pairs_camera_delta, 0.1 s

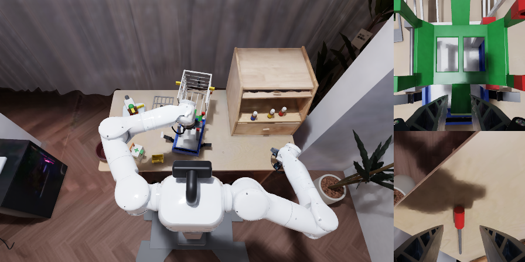R 488 148 1303, 23 17 96, -77 -56 29, 42. L -38 -19 1249, 4 25 97, 98 19 -9, 22. Camera 1274, 1 -48 -88

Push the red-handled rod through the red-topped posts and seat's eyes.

R: rotation rx=+0.0 ry=+0.1 rz=+0.1 grip=+1 | L: position x=-7 y=-6 z=+2 rotation rx=+0.8 ry=-1.1 rz=-1.3 grip=-22
